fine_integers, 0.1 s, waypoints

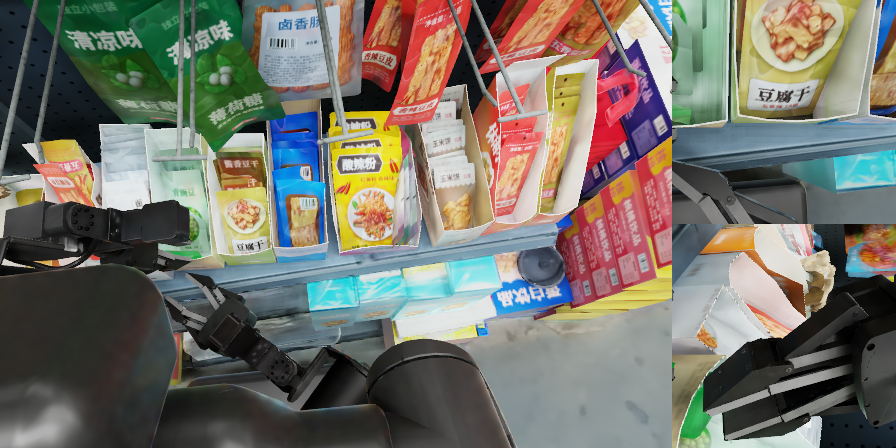R 228 67 62, 66 74 -9, 74 -67 0, 38. L 283 63 104, 11 -36 -92, -99 2 -12, 21. Camera 63 -156 753, 35 -4 -94, -10 -100 1
22777,6657,6214,-18109,-8065,-16541,3843,28322,6306,10416,20228,-21037,5125,2118

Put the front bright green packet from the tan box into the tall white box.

22179,6528,6214,-18092,-8091,-16548,3961,28340,6346,9984,20276,-21045,5099,2042
